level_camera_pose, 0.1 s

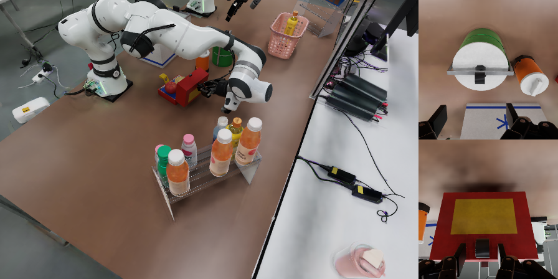R 9 734 849, -71 42 57, -63 -1 -77, 45. L 146 598 1253, -33 93 18, -43 2 -90, 80. Camera 877, 4 81 59, 100 -5 0
R502683462429542557437499423045 L536649563467593518457502410080

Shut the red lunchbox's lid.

R500684463428541557438499422046
